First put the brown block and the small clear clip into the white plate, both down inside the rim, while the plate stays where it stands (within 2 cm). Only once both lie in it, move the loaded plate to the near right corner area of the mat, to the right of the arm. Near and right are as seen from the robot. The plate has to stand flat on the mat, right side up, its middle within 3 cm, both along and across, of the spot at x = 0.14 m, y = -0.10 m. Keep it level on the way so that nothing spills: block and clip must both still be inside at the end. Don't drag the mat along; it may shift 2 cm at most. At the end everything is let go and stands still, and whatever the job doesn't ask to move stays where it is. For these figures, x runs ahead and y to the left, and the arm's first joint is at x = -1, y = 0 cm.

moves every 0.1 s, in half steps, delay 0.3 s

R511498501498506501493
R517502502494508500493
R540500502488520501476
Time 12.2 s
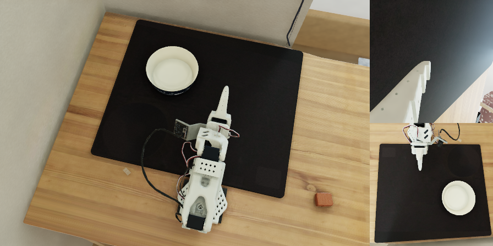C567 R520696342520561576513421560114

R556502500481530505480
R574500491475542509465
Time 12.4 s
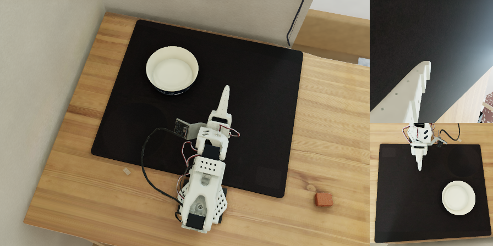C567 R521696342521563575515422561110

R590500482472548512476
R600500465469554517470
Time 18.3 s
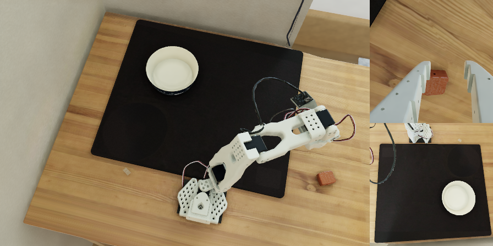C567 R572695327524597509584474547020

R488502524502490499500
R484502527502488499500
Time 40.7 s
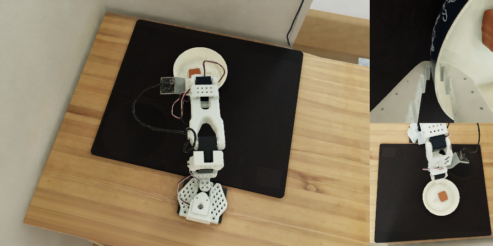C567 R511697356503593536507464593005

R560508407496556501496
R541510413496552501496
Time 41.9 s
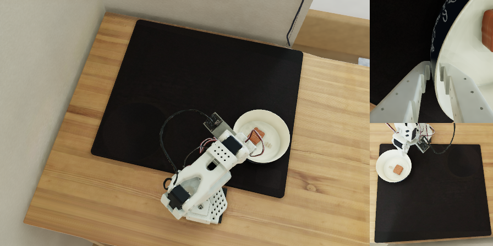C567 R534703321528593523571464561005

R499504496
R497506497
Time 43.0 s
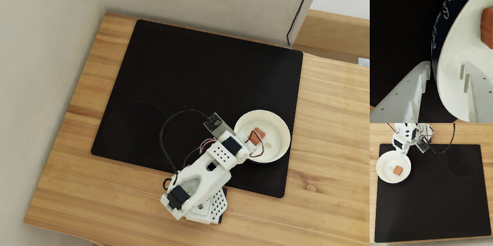C567 R534703321528593524571463560017

R495478495492502508500
R495460495490500511506
R494448493489502511506
R497456495492502508510
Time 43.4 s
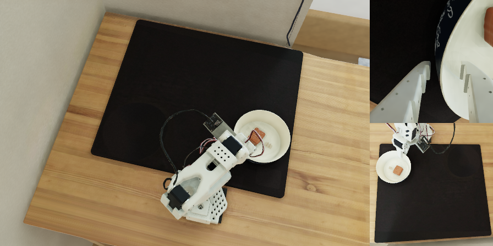C567 R534702321526594522572466561017

R499466496495502505508
R499482496497502503505
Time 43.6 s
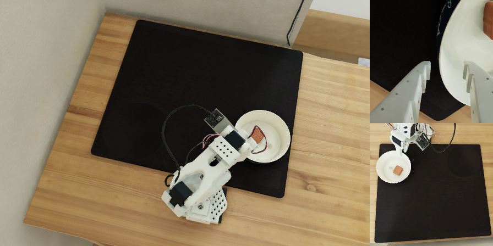C567 R533697320522596517573472562021

R500494500
hold
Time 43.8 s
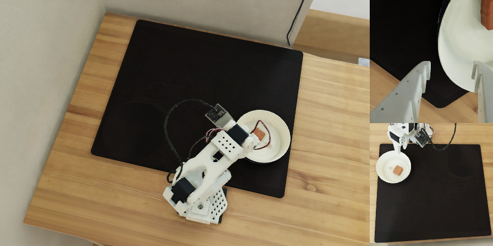C567 R532693319519597515574476562026

hold
hold
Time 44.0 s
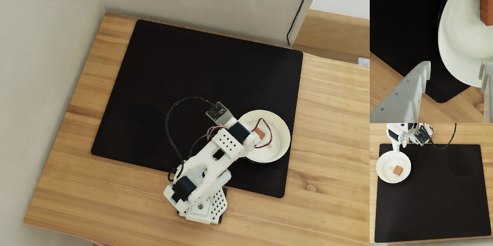C567 R532692319518597514575477562029

hold
hold
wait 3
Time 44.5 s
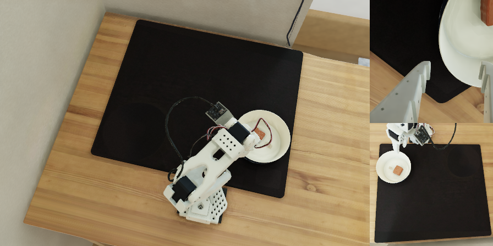C567 R532692319518597514575477562029

hold
hold
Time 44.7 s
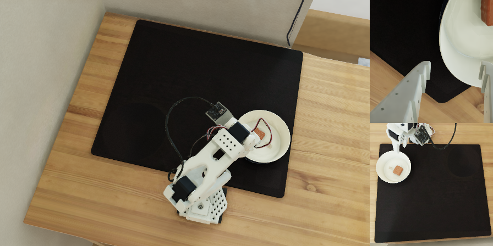C567 R532692319518597514575477562029

hold
hold
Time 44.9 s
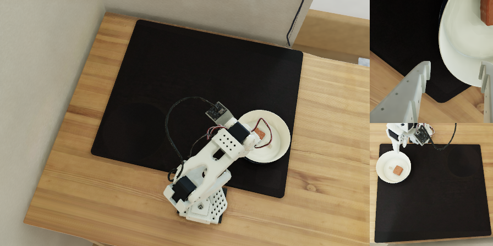C567 R532692319518597514575477562029

done
